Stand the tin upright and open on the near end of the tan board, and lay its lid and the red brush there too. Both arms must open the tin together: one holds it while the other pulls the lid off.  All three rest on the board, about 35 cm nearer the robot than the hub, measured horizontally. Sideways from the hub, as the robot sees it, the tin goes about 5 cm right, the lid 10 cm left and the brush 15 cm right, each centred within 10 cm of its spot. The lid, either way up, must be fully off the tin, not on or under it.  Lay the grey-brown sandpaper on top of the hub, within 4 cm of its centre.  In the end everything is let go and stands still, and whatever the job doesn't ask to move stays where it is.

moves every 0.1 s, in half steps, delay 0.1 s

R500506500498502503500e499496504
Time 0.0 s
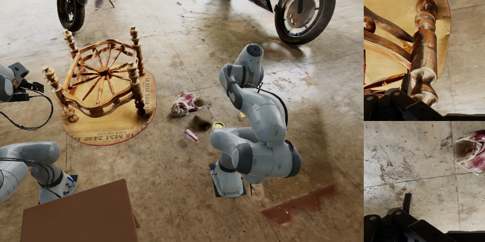C549 R572694495496586550400501491088e569654345 L305694470496586551400500491088e334655321

R500526500491504511500e500484514
R500554500480508520500e502466533
R500576500470514528500e502448552
R496590495462520535500e503438569
R494600487457526544500e504436582
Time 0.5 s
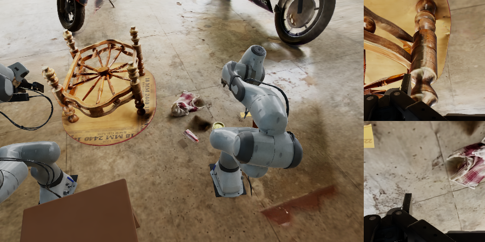C549 R571710494482593532402480504088e570645354 L305694470496586551400500491088e334655321

R493606481452532547500e507436595
R491608477448536550500e511436610
R490604475447540551500e512442623
R492598473446546553500e514452631
R494590472445550550500e516464635
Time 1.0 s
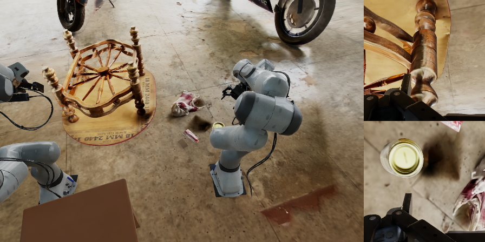C549 R568739486444583501431453555088e573631382 L305694470496586551400500491088e334655321

R497582476446552546500e520478637
R506578480449554541500e522490637
R514572483453554539500e522502630
R519566486456554534500e524514624
R525562490462550528500e523522614
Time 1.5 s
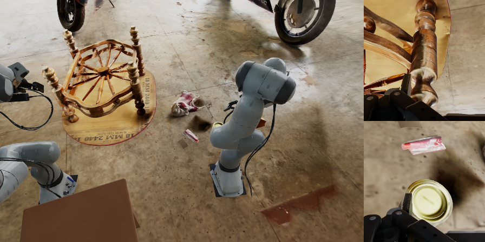C549 R570760480418557504487474596088e578629415 L305694470496586551400500491088e334655321

R530556491467546521500e523526596
R532550492472540517500e517528583
R526542493478532512500e513526568
R522530495485524509500e511520548
R514514497492514504500e506512523
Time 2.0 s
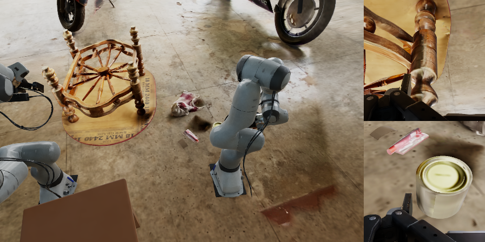C549 R577772477414547521523499597088e582634435 L305694470496586551400500491088e334655321

R506504502e502504508
hold
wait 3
R487526501
R473552504
R463568505
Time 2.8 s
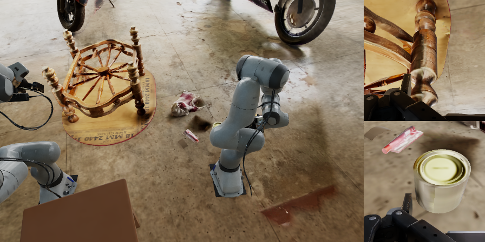C549 R575777477414546523526500597088e583638441 L305694470496586551400500491088e334655321

R464562507
R463538512
R456524512
R453510512
R455504511
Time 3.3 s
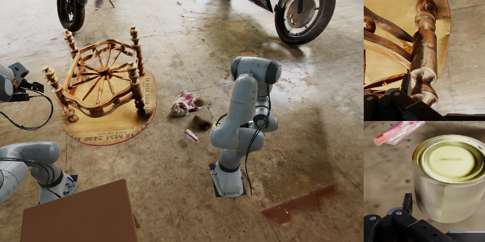C549 R564787480414546522525500597088e581644452 L305694470496586551400500491088e334655321

R470500509
R482498505
R492500502498500499460
R494498498498500499460
R496498499501500498460
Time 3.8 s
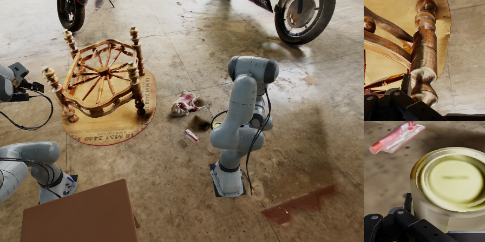C549 R560787481414546522525501597084e579643452 L305694470496586551400500491088e334655321

R498498499501500498460
R498498499500500500460
hold
R498470499
R498440499
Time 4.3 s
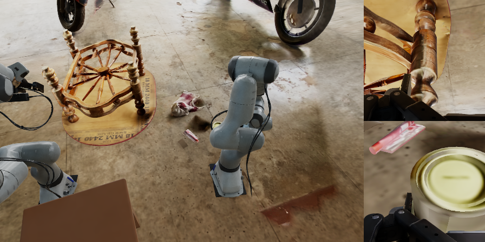C549 R559787481414547522525500597084e578642450 L305694470496586551400500491088e334655321

R500420500
R502424497
R501462496
R499490497
R499506497
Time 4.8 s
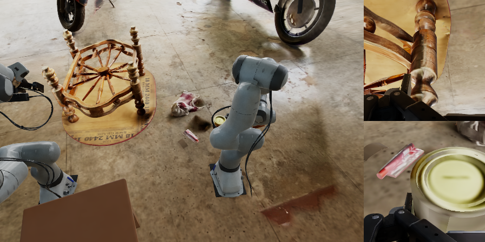C549 R559772481415547522526500597084e578632432 L305694470496586551400500491088e334655321

hold
R501498503
hold
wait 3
R496478499500496500490 L530502498497506501500
R493456500500492500490 L558504495497512501500
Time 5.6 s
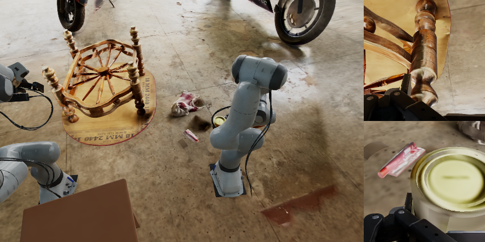C549 R559772481414547522525500597084e578632431 L306694470496586551400500491088e334655321

R483444501500490500490 L577504493496516499500
R476452501499490497490 L570504491496514499500
R461472498498488499490 L569504493494514501500
R453478502498488499490 L571504494496514502500
R450490503498490499490 L570504491496514499500
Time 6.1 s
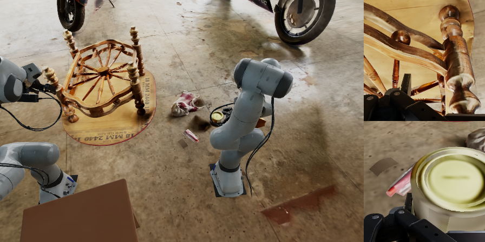C549 R552761481412546514516500599084e577628418 L324695469501588548400499505088e329657319

R448496506499492497490 L570504491496512499500
R448502506501492498490 L569504493496512499500
R448504506500492500490 L571502494494514501500
R450504507500492500490 L570504496494514501500
R450506507499492497490 L570506496494514501500
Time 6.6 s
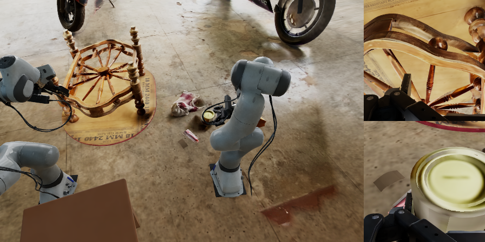C549 R537760482411546505506500600084e574628418 L344696467507590543402498520088e323656320

R448504509501492498490 L568508495496514499500
R448504506500494500490 L568510495496514499500
R449506505500494500490 L570510496497514501500
R447508504499492497490 L572514497497514501500
R446506505499492497490 L570516499497514501500
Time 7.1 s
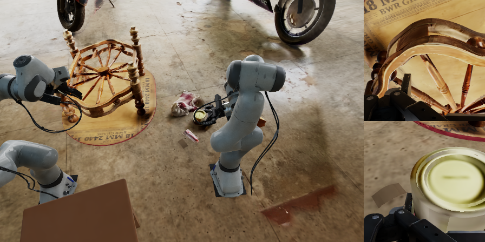C549 R524761483412547499499500600084e570629421 L362699465512591539406498533088e318651325

R446506505500492500490 L568518499498514499500
R448508502500492500490 L569518497498514499500
R450508500500492500490 L567520496498514499500
R448506499501492498490 L568524499498514499500
R448508499501492498490 L567526501498514499500
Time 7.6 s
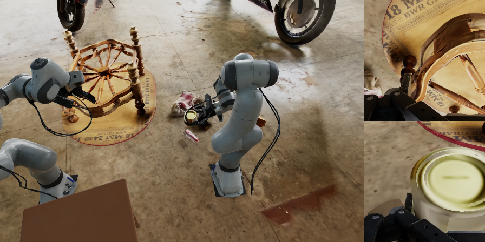C549 R510762483412547492491500600084e565629426 L379704464518592536411499546088e316645333

R448510499500492500490 L565528500498514499500
R448510499500492500490 L564528497498514499500
R449508498500492500490 L563532499498514499500
R448508495501492498490 L563534499499514497500
R448510495499492497490 L562536500501514498500
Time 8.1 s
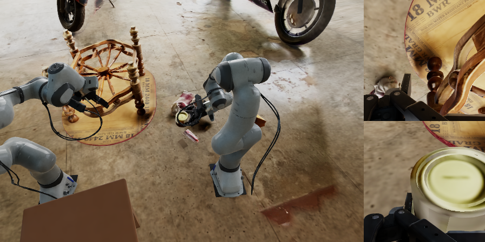C549 R496764481413546485483500599084e559631430 L396712464523592532418500557088e317638343

R447510494498492499490 L560538499501514498500
R448510492500492500490 L559542501501514498500
R451510491500492500490 L559542501501514496500
R449512490501492498490 L557542501502514497500
R448510492501492498490 L555544500502514497500
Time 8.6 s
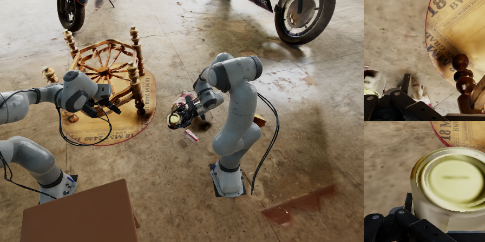C549 R484766478414546479476500597084e554633433 L409721463528591530425501567088e321632354

R448512488500492500490 L555546500502512497500
R451512487500494500490 L555546500502512497500
R451514487500494500490 L552548501502512497500
R449512486501492498490 L551550502502512497500
R449512486501492498490 L549552501502514497500
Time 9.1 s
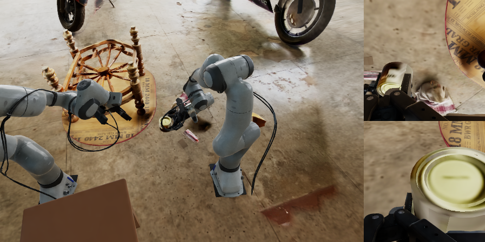C549 R471769474416546473469500595084e548635436 L423733463533590529434501575088e329628369

R449512486498492499490 L551550502502514497500
R451512484498492499490 L549550501502512497500
R451514484500492500490 L548550503503512495500
R455512485501494498490 L545548501503510495500
R463510487500494500490 L537540503502508497500
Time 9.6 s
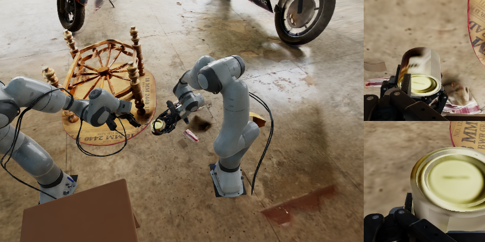C549 R457772469419547466461500592084e541638439 L436748463540588527444500583088e340628385

R469508492 L529530503501508498500
R482504498 L518516502
R486504496501498498490 L514514500
R484502495 L514514500501504498500
R483504493501496498490 L516518501
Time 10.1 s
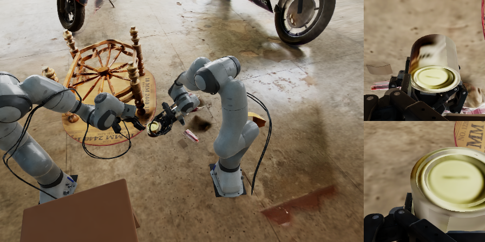C549 R453773468419547464459500591084e538640440 L441753464541587526447500585088e346629392

R486506496 L514516500
R488504500 L512510500501502498500
R489502498500498500490 L512510500501504498500
R488502497 L512514500
R488504497 L512514500
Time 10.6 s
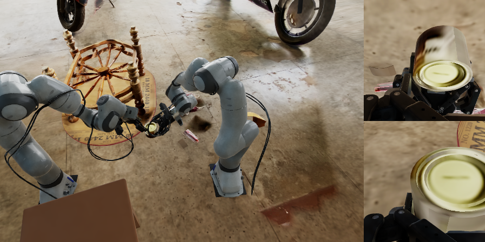C549 R449774466420547462457500590084e537641440 L444756463543587525450500587088e350630396

R492504497 L506508502
R496502499 L502504501
L502500501
hold
L505528503
L511558505
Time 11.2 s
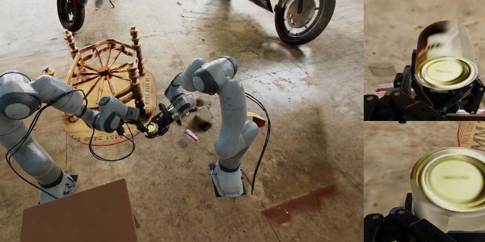C549 R449774466420547462457500590084e536641441 L445758464543587525450500587088e353632399

L528556516
L541530525
L539504521
L531502515
L517504511
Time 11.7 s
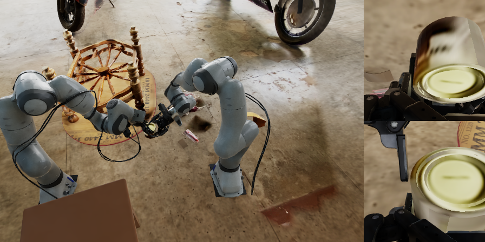C549 R448774466420547462457500590084e536641441 L453766468544586525450500587088e360637407

L510502507
L503502502500502500460
L503502502500502500460
L502502501500500500460
L503502499500500500460
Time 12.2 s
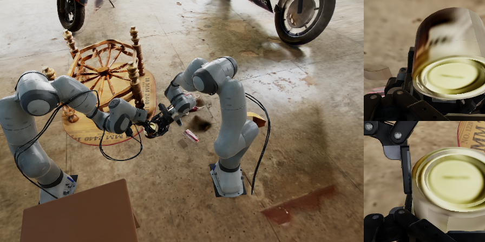C549 R449774466420547462457500590084e536641441 L454766469544586525451500587084e362637407

L503502499499500502460
L503502499500500500460
L503486499
L501470498
L501456498
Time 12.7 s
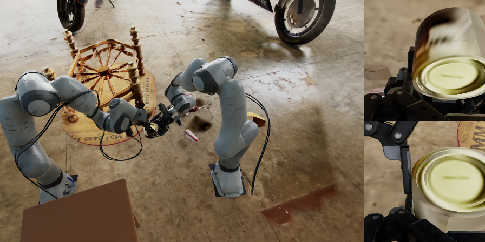C549 R448774466420546462457500590084e536641441 L454765469543587525450500587084e361637406

R503506499 L506450499
R507514500 L509448501
R501504496 L499462497
R502498504 L493482503
R503500502 L497494498
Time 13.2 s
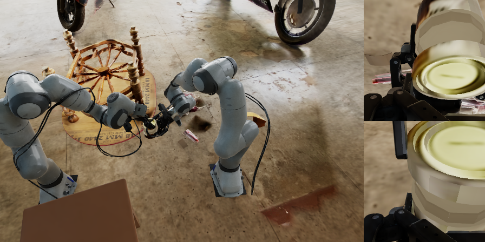C549 R448774466420547462457500590084e536641441 L455756469544586525451500587084e357634400

L497502498
hold
hold
hold
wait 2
R483500503500504500490 L475494483
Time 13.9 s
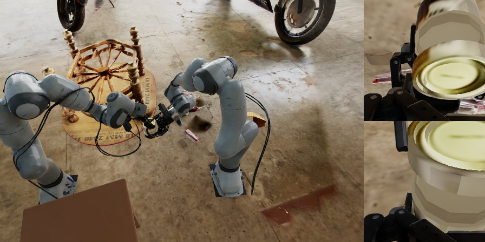C549 R448774466420547462457500590084e535642441 L454755469544586525451500587084e355633398

R468502508500508500490 L450488470501502498490
R456504509500510500490 L437482461502502497490
R457508507500510500490 L440484463503502495490
R459506511500512500490 L444488465
R459504511500512500490 L440490463501500496490
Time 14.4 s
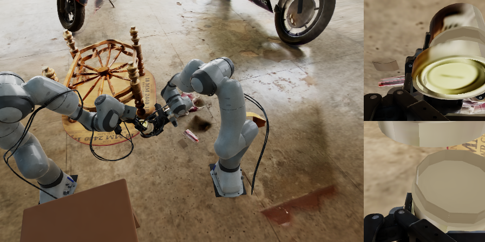C549 R440775468417547469465500594084e533643440 L440752461546585526451500587084e346629391

R460504510500510500490 L441488466
R461506508500510500490 L443498467
R460506510500512500490 L440506475
R457504510500512500490 L437516480500500500490
R458506509500512500490 L439520479500498500490
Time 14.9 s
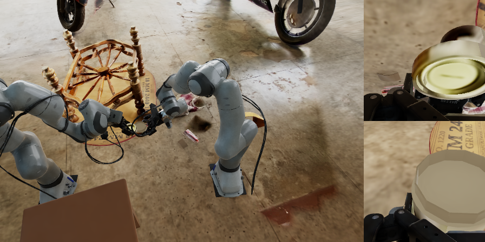C549 R431775470415547477474500597084e529644440 L426752454547584526451500587084e337627384

R459506511500512500490 L442528486498496503490
R460506510500510500490 L446532491497496505490
R459504511500510500490 L447536496497496505490
R459504511500512500490 L447538496498496503490
R460506510500512500490 L449540498498496503490
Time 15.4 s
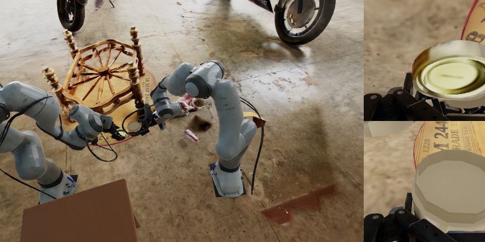C549 R421775472413547486484500599084e525647440 L410761451542587526447500585084e334627383

R460506510500512500490 L451540499497496505490
R459506511500512500490 L451540499497496505490
R459506511501510498490 L449540498497494505490
R458506509501510498490 L447538504498494503490
R459504511500512500490 L448536509499496502490
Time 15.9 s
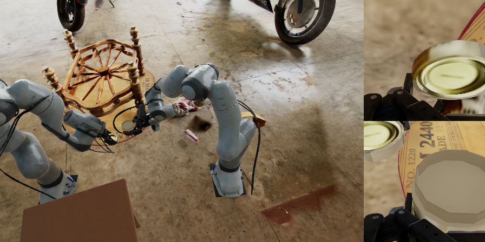C549 R410776474412547495495501600084e520651440 L394772450536590526442500581084e338627387

R459504511502512501490 L446532517500496500490
R460506510502512501490 L444528523500496500490
R460506510500512500490 L446522531501496498490
R460506510501512498490 L448520535502496497490
R461506512501510498490 L448516542503496495490
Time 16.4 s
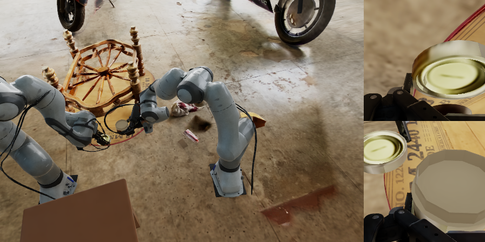C549 R400776476412547505506500600084e514655439 L379779456535589528438500578084e339628392

R459506511500512500490 L450514544502496497490
R461510512500512500490 L450512544502496497490
R463512512501510498490 L454510541503496495490
R476510508 L471506529
R486516507500504500490 L477510523
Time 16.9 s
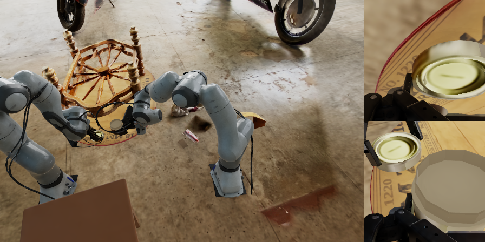C549 R391778478413547512513500599084e509660438 L366781465537587532435500576084e337629398

R493520507 L480512523501500498490
R489522505502504501490 L475514527
R489516502 L478512522504498498490
R492506502 L492506512
R496506502 L498510506
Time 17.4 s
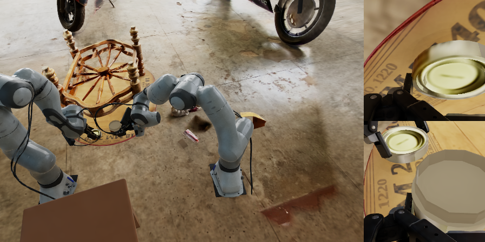C549 R389781479413547514516500599084e507663439 L362784469537587533434500575084e337629402

R499508504 L498514506
R498510503 L497516508
R498508503 L497514508
R498506503 L498514506
R499508502 L498516506
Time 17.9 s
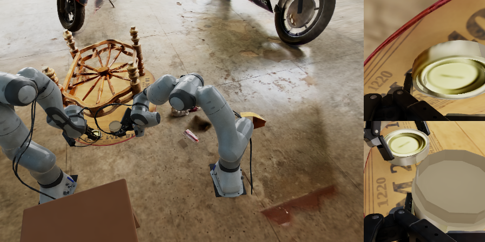C549 R389782479413547514516500599084e506664439 L361787470537587533434500575084e338631406

R497508501 L500510507
R497504501 L501504506
L499504504
L499504504
L499504504
L499504504
L499504504
L499504504
L499504504
L499504504
R500500500500500500514 L499502504500500500514
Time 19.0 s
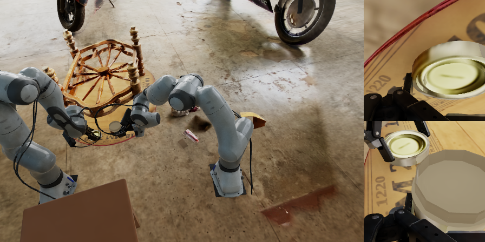C549 R389783479413547514516500599084e506664439 L361788470537587533434500575084e339631407

R500498500 L499500504
L499500504
L499500504
R528490494 L503476502
R552476491 L507450500
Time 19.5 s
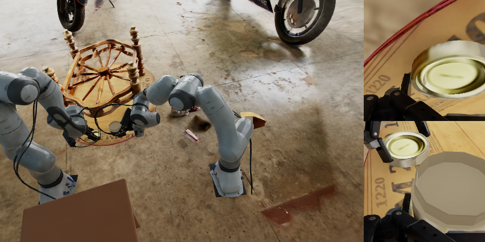C549 R390783479413547514516500599088e508662438 L361787471537587533433500575088e339631405

R566462491 L528450483499502502500
R563462491 L548472464495502504500
R557466487 L559494462494502506500
R555462486 L559492469496502507500
R554456490 L557490468497500505500
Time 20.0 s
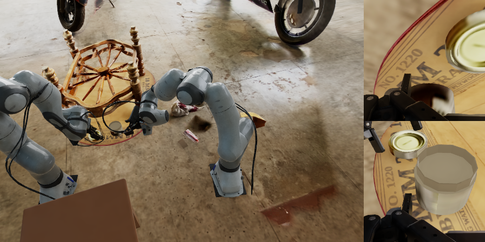C549 R405773477413547515517499599088e517650435 L372780464535589530435500576088e338628396

R556456491498500499500 L558490466495500504500
R557462490497502498500 L557490468495502504500
R559464491498504496500 L556492470497502505500
R560468492496506495500 L559490472497502505500
R563468496494510494500 L563490474497502505500
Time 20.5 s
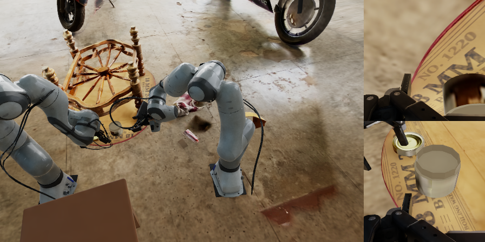C549 R420763475415550517520501598088e529640429 L387777455532591527436500577088e342628393

R563472496496510492500 L563490481497506505500
R564474497497512491500 L562490486498506503500
R565478500495512489494 L564490494497508501500
R565480500495514489494 L564490497500510500500
R565480500494514491494 L563488503500510500500
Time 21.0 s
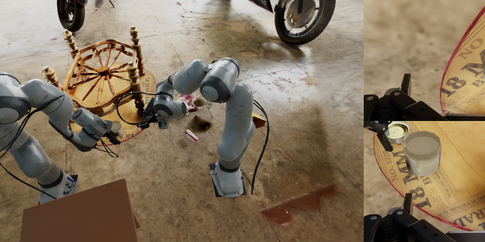C549 R437757475422558524531503595082e540633421 L403774452532592523442500581088e346629391

R566480498495514489500 L563488506501510498500
R565478500495514489500 L563488510501510498500
R564478501495514489500 L564488511501510498500
R565480500495514489500 L567488511501512498500
R567480501495514489500 L564488509499512497500
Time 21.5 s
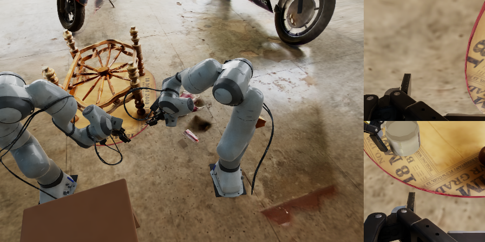C549 R454752476432566531545504589081e551629413 L420770455536591521450500587088e349630393

R565480502497512491494 L566490510499514497500
R564482504497510491494 L566492510500516500500
R567486508496508492494 L564496509502518501500
R566486510496506492500 L565496507502522501500
R566490512496504492500 L568498506501524503500
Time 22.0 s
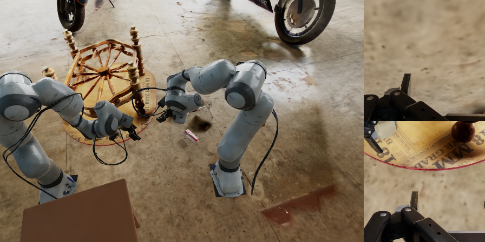C549 R471747478441573535553503584073e562627407 L437767456540590516465499594088e353632397

R565494514496502492500 L567498508499526504500
R561498521496498495500 L565502507499528504495
R560500525498496496500 L566504505499530504495
R558506531498490499496 L567508504501534506493
R555508534498488499500 L564508504503536507500
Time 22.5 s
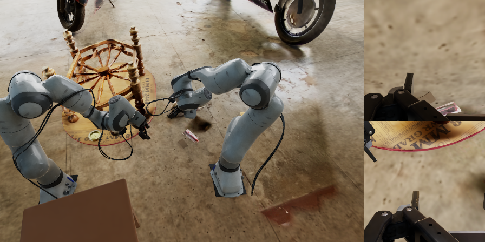C549 R485747483444576533553502585073e574627408 L453768457539592507489497599082e359635403

R551514539497484501495 L560508504501536506500
R546516540499480502500e541510515 L561508502500536507500
R542524545501478503500e515504514 L560510504500536507495
R540524548501476506500 L559510505502534508495
R532526550501474506500 L558510502502534508494
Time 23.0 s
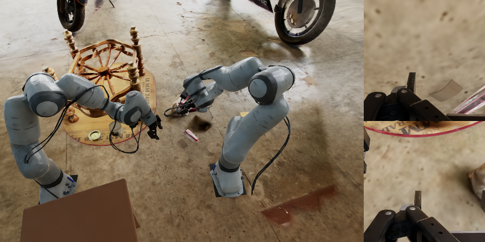C549 R499752495438575522536502593068e582629414 L470770458533594495526496596075e369643410

R530530553501472506500 L559510501502536508500
R524532554503470507500 L560510504500536507500
R521534555503470507500 L559510505500536507500
R521536555503470507500 L561508502503536507495
R518534553503470507500 L557508501503534507495
